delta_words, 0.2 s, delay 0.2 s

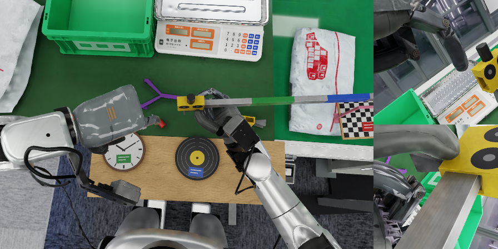R 24 629 174, -98 -18 1, 1 4 100, 19, tips 64 141 100, 66 141 131, 26 100 80, 22 99 84, 8 124 87. L -92 557 108, 25 93 27, -87 34 -36, 68, tips 47 -113 134, 25 -157 151, -11 -109 87, -17 -112 85, -26 -133 88. Camera 908, 0 98 20, 100 0 0

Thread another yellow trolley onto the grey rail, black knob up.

R right 19 away 1 tipaway 0 close 19t500500500i500499500 L right 0 tipaway 0 open 2t500500500i500501500
